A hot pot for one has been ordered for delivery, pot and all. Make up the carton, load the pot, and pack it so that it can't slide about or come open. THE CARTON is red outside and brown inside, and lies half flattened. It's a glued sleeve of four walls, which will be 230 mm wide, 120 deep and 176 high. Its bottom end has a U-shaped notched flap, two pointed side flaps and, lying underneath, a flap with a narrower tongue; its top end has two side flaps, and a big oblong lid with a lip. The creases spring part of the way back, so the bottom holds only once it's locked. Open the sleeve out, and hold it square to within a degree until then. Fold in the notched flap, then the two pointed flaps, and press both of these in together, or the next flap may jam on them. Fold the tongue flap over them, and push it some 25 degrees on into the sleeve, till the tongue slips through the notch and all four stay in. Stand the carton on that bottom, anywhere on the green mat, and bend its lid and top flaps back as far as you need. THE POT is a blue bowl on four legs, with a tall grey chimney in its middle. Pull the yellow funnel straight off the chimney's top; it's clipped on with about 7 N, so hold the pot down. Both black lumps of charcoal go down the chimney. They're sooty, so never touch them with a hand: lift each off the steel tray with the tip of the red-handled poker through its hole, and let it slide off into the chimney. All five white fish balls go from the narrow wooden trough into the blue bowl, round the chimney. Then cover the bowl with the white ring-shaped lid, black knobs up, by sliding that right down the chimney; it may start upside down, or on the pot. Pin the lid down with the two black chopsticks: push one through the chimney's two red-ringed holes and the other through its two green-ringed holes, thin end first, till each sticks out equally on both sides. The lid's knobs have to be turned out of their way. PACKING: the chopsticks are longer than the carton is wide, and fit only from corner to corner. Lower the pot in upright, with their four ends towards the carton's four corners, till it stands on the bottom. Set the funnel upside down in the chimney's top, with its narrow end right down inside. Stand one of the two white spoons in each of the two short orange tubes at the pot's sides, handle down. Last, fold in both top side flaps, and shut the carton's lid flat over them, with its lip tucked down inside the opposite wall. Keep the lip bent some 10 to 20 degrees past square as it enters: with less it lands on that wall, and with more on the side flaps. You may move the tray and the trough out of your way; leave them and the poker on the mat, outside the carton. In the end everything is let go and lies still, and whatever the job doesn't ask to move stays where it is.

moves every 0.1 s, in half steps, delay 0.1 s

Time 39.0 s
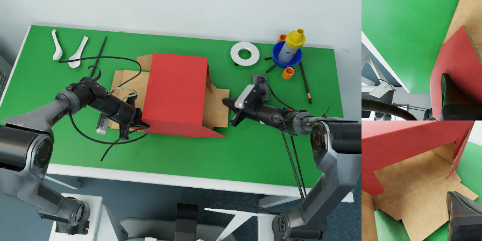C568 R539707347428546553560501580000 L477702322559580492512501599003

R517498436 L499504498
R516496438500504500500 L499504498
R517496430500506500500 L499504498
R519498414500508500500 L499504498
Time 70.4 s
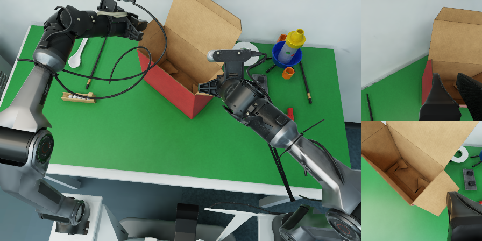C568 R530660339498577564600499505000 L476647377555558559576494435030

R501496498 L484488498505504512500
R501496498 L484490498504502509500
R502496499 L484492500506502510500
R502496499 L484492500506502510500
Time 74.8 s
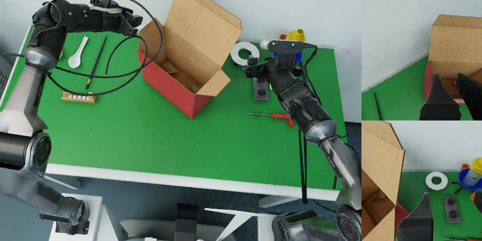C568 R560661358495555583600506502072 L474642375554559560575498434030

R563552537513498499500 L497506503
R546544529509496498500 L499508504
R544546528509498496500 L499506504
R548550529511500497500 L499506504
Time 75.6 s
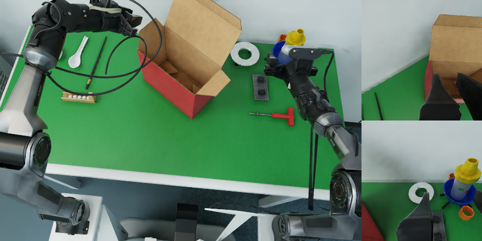C568 R578671368497541591600505501072 L473642375554559560575498434030

R550550530511514497500 L499506502
R545548524509514498500 L497506503
R538542520507514498500 L499506504
R529538516505514495500 L499506502
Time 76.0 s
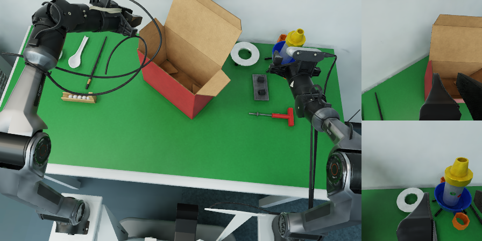C568 R586677373504534594600504495072 L473642375554559560575498434030

R524534511503514495500 L499506502
R521530508503512497500 L499506502
R513526506501510498500 L499506502
R509526506501508498500 L499506504
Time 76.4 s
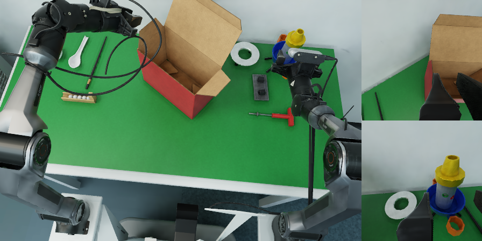C568 R591680376512530595599502487072 L473642375554559560575498434030

R507526506501506498500 L499504502
R508524508501506498500
R504520507501506498500 L499504502
R500514506 L499504502
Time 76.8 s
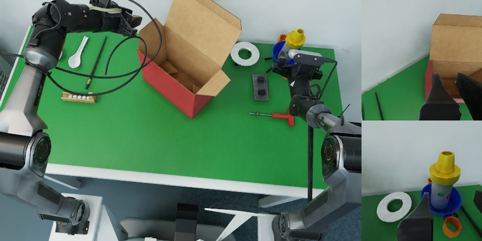C568 R593683377516530594598500483072 L473642375554559560575499434030

R497510505
R495506505
R493506502
R491506502
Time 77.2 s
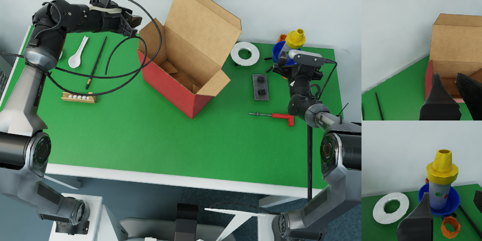C568 R594683377518529594598500481072 L473642375554559560575499434030

R491508502
R493508502
R491506502
R491508502
R493508502
R491508502
R491508502
R493508502
R491508502
R491508502
R493508502
R493508502
R493508502
R493508502
R493508502
R493506502
R495502503
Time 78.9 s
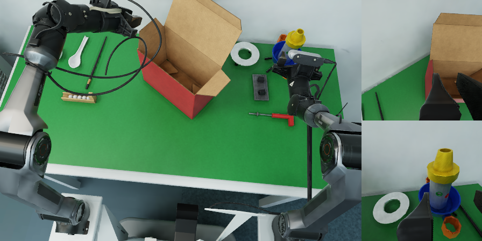C568 R594684377518529594598500481072 L473643376554560560575499434030

R498502501
hold
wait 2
R503506528
R506514555
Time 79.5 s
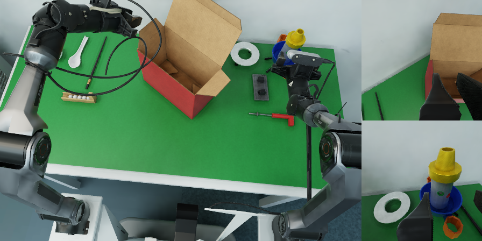C568 R593684378518529594598500481072 L473643376554560560575499434030

R509520575500498500500
R512524578
R508522554
R507516529
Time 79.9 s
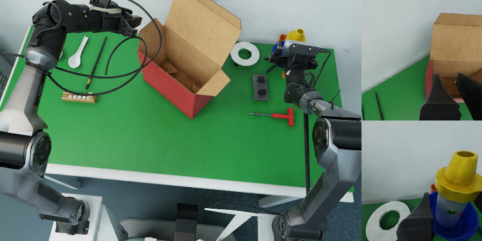C568 R594687390517528595598500482072 L473643376554560560575499434030

R508510510
R508506502
R506504500498500499460
R507504498498500499460
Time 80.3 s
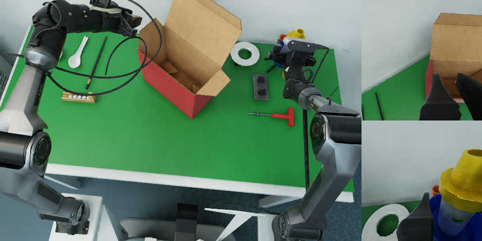C568 R594688392517528594598500482065 L473643376554560560575499434030

R506504500498500499460
R502504499498498499460
R501504498498498499460
R502504499498498499460
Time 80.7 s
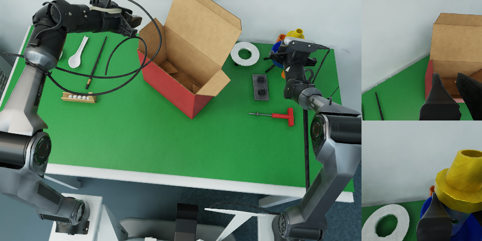C568 R595688392517528594598500482046 L473643376554560560575499434030

R502482499
R501460498
R501440496
R503422497
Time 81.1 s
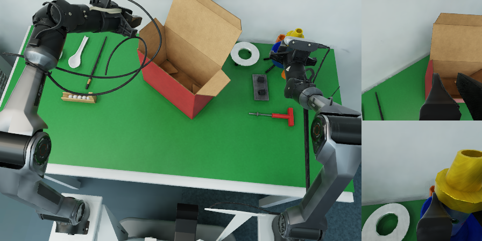C568 R594688392516531594599500483046 L473643376554560560575499434030

R506404500
R507384504511502499490
R509370506515502498490
R511364507517502498490
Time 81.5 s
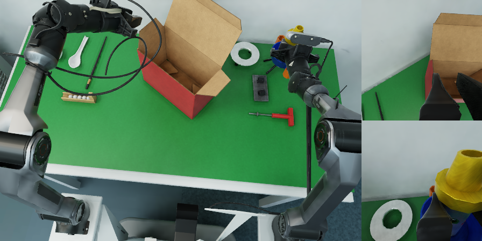C568 R593683391515537592599500484046 L473643376554560560575499434030

R509366504517502498490
R512370503515504498490
R512394501516504496490
R512414501515504498490
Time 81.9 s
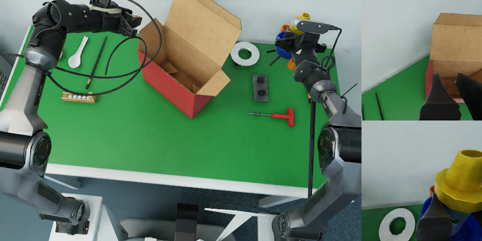C568 R593671392515537592599500484046 L473643376554560560575499434030

R512432501515502498490
R510438501515502498490
R512438501515502498490
R512436501516502496490
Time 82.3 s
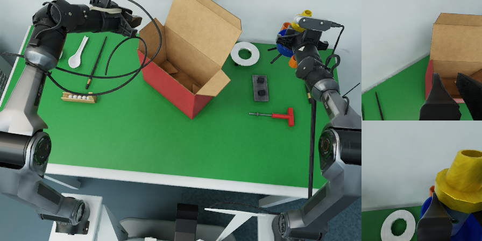C568 R593670392514537592599501484046 L473643376554560560575499434030

R512436501516502496490
R512436501516502496490
R512436501516502496490
R512436501516504496490
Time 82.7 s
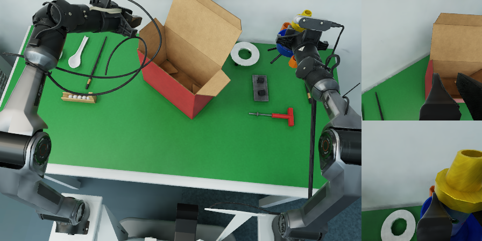C568 R593670392514537592599500484046 L473643376554560560575499434030

R514436502516504496490
R512436501516502496490
R512436501517502498490
R512436501517502498490
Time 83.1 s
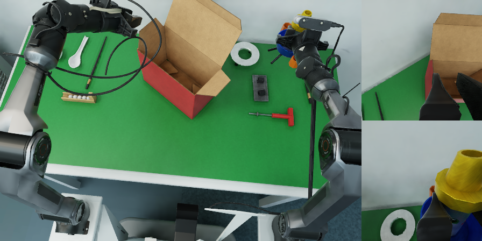C568 R593670392515537592599500484046 L473643376554560560575499434030

R512436501518504496490
R512436501516504496490
R514436502516504496490
R512436501517504498490
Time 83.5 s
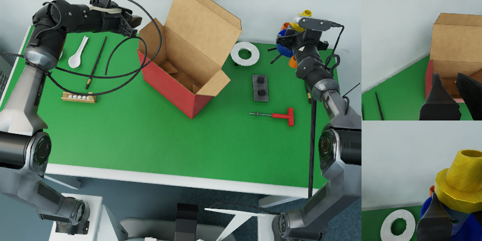C568 R593670392514537592599500484046 L473643376554560560575499434030

R512436501517502498490
R512434501518502496490
R512436501516502496490
R512436501516504496490
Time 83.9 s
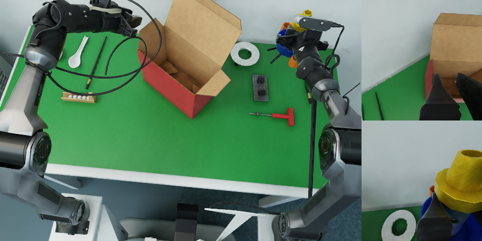C568 R593670392514537592599501484046 L473643376554560560575499434030

R512436501516504496490
R512436501516504496490
R512436501518502496490
R512434503518502496490
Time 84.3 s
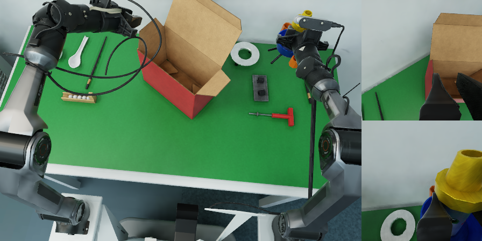C568 R593670392515537592599500484046 L473643376554560560575499434030

R510436503517502498490
R512436501516504496490
R512436501516504496490
R499438479514498493490 L513506474501500502526
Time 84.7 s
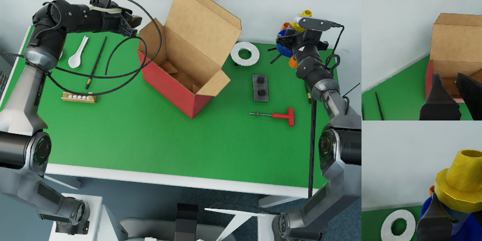C568 R593670392515537592599500484046 L473643376554560560575499434030

R487440457512494493490 L525514446503500505526
R475444438510492492490 L534516426503502505514
R481446454510494492490 L527504443505502503500
R479450455510494492490 L523502444505502503500
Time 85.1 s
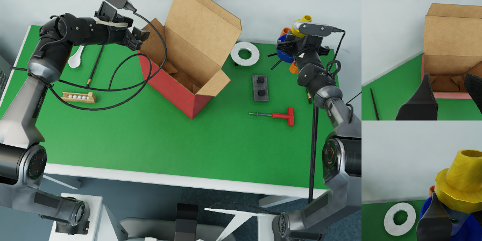C568 R592669386513538591599499486046 L476646369553561559575499434056

R474450450510492492490 L525508438507502504500
R469454438508490492490 L531512423507502504500
R477452455510492494490 L523506444505502503500
R477454455512492495490 L523506444506502502500
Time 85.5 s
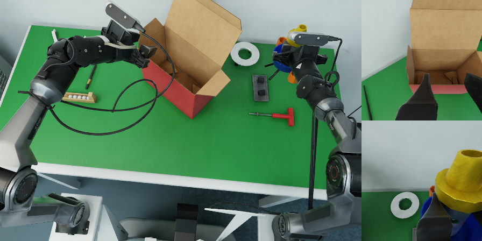C568 R587669376509541591600496492046 L481649358553560559574502432056

R472456449512490495490 L525508438508504500500
R467458437510488494490 L530514425508504500500
R476456456512490495490 L523508446508504500500
R476456456513490497490 L521508445508504500500
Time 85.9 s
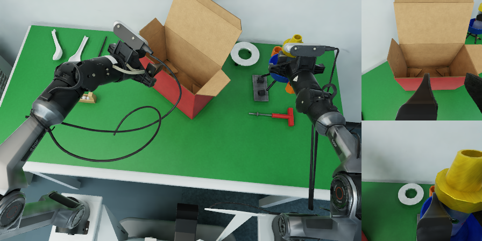C568 R582669367505542591600494497046 L485652347554559560572504431056

R472458449513490497490 L525510438509506498500
R464462439511488497490 L530514425509508496500
R472460457513492497490 L521508445509506496500
R474464458513490497490 L523510446510508494500
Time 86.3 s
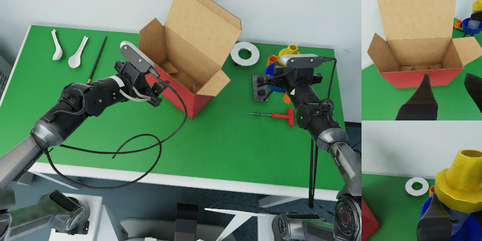C568 R577668358500542591600493503046 L490655337557557559570505428056

R472466451513490497490 L526514441510510492500
R466468439515488500490 L532520428510512492500
R474466458515490500490 L522512448510508494500
R474468458515488500490 L522512448510510492500
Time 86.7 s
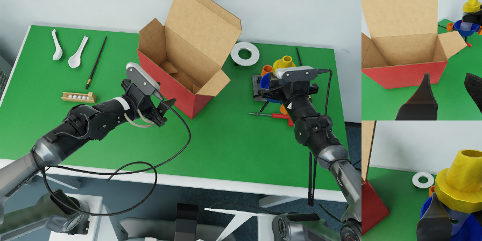C568 R573669350496542590599493508046 L493659328561554558566505425056

R469470453515486500490 L526518443511514490500
R463474443515484500490 L532526432512516487500
R471472459515488500490 L523516450509512490500
R471474459516488500490 L525518453509514488500
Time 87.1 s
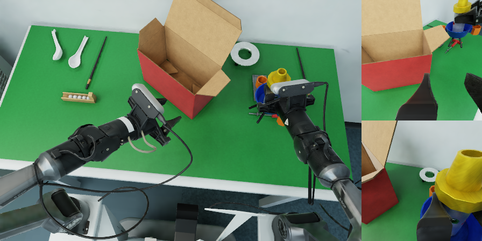C568 R568670340490542590599492515046 L498665318568549555561506421056

R467478454516486500490 L530524448510518486500
R461480444516482500490 L535536437510522484500
R471476461516486502490 L527524451507518487500
R468478458516484502490 L518510472506512493500
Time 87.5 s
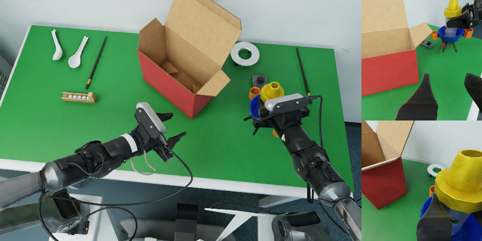C568 R563672332483542589597491522046 L502670310575542552555506416056

R458482449516480502490 L511498490503506497500
R455484445516478502490 L508496494
R449488443514474504490 L505498495
R447488442513472507490 L505498495
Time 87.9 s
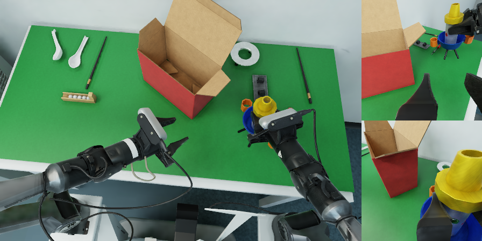C568 R557674323474540588594491532046 L503671308577540550553505415056

R446488446513474507490 L505498495
R439486451509472515490 L505498495
R430484452507470520490 L505498495
R436480460504476524490 L505498495
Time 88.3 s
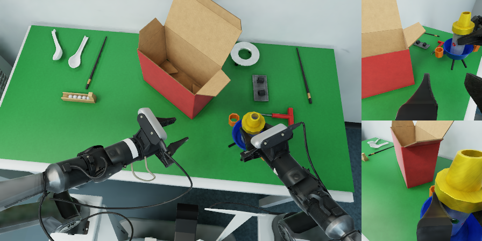C568 R548677313461540583589494545046 L503671308577540550553505415056

R427472472504474524490 L505498495
R416468482504472524490 L505498495
R420464491504474526490 L505498495
R414462504505474522490 L505498495
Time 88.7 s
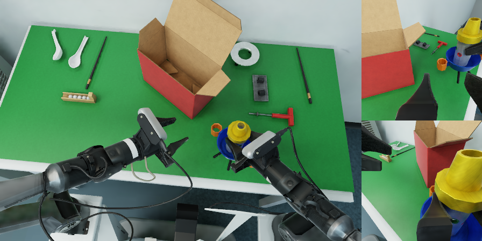C568 R537678307445538575581503558046 L503671308577540550552505415056

R410456513507472520490 L503498497
R411454516510472515490 L503498497
R408454525518470511490 L502498499
R408458534522468504490 L502498499
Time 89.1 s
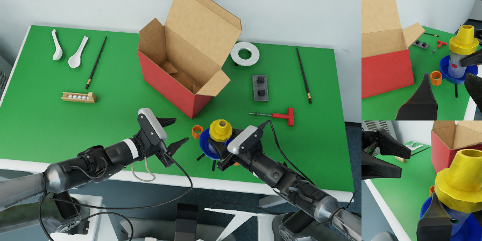C568 R525678308435537566573509568046 L503671308577540550552505415056

R423462531522472502490 L502498499
R444488523522478504490
R461514514517484505490
R477528508515492506490
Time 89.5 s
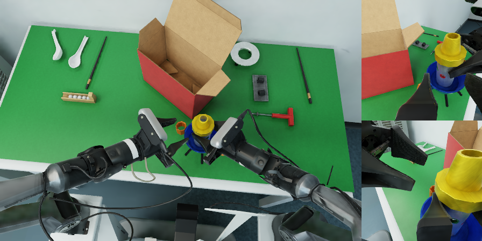C568 R514679312427536558563502578046 L503671307577540549552506415056

R488530505511498507490
R495524505510500509490
R496516507510500511490
R495500505508500510490
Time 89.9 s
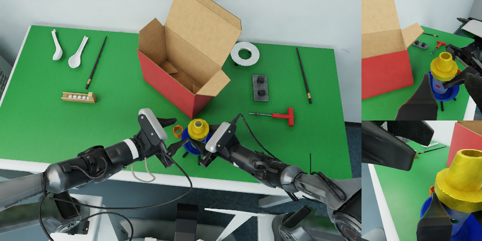C568 R512688312425534557560500580046 L503671307578539549551506414056

R499508502503500505490
R502516501
R504522501
R506522500
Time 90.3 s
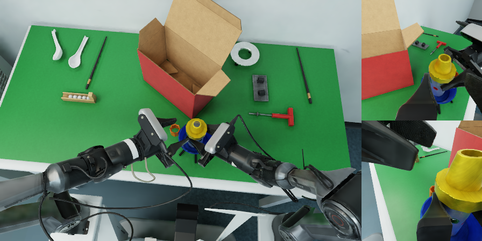C568 R511688313423529557560500580046 L503671307578539549551506414056

R509526498495502495490
R511532497494502490490
R511538497493502488490
R511542497491502487490
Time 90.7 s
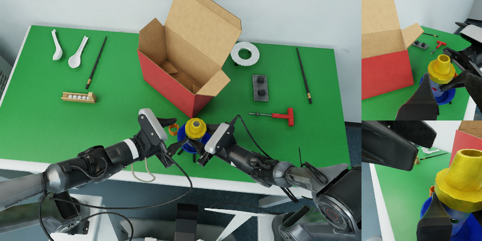C568 R510688313423527557560500580046 L503671307578539549551506414056

R512546495491502485490
R512546495491502485490
R514546495491502485490
R514546495490502485490
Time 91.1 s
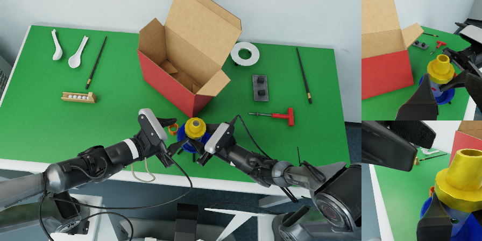C568 R510688314423526558560501580046 L503671307578539549551506414056

R514544493490502485490
R514544493490502485490
R514546493490502485490
R514546493490502485490
R514546493490502485490
R514546493490502485490 L522508512499498498500
R514546493490502485490 L541514523497496495500
R516544494490502485490 L558518530495494495500
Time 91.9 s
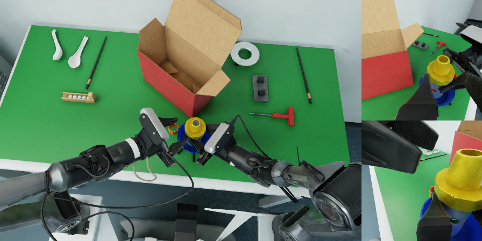C568 R510688314423526558560501580046 L505672308577539549552505415056

R516544494490502485490 L562518531496494493500
R514546493490502485490 L546512522495496495500
R515546491490502485490 L528506512497498495500
R515546491490502485490 L512502503
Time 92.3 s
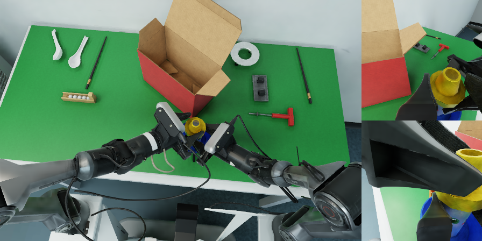C568 R510688314423526558560501580046 L514675313577539551554502416056

R514544493490502485490 L505500497
R514546493490502485490 L503500497498500499460
R514546493490502485490 L503500497500500500460
R514544493490502485490 L503500495500500500460
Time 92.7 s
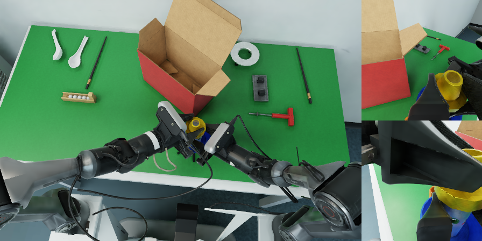C568 R510688314423526558560501580046 L515675314577538551554501416037

R517546492490502483490 L501500498498498499470
R517546492490502483490 L501500498498500499470
R517546492490502483490 L501500498498500499470
R516546494490502485490 L501482498502500494490
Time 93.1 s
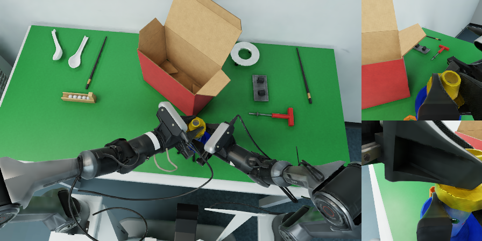C568 R510688314423526558560501580046 L515675314577538551555501416032

R517546492490500485490 L499464498504500491490
R515546491490500485490 L499448498508500486490
R515544491490500485490 L501432498511500482490
R515544491488502484490 L500420500512500478490
R517546492488502484490 L502410501514500477490
R517546492488502484490 L502420501514500479490
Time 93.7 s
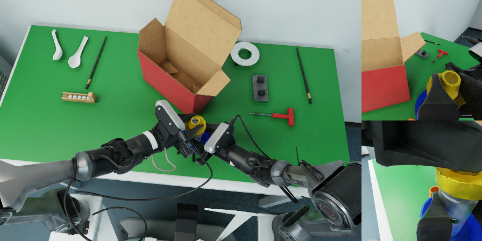C568 R510688314423526558560501580046 L514669314579532552555501416032

R515544491490500485490 L501436498511500482490
R515544491490500485490 L501440498510500484490
R515544491490502485490 L501438496510500484490
R515544491488502484490 L501452496509500488490
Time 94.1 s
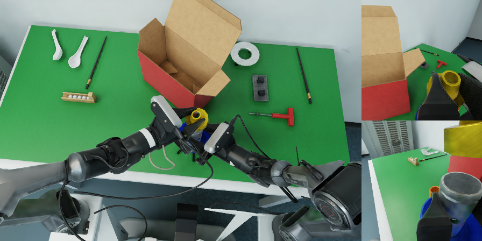C568 R510688314423526558560501580046 L515661314581524554555501417032

R515546491488502484490 L499466496506500491490
R515546491490502485490 L499484496497500505490
R515544491490502485490 L499492496490500516490
R517544492490502485490 L500500494483502525490
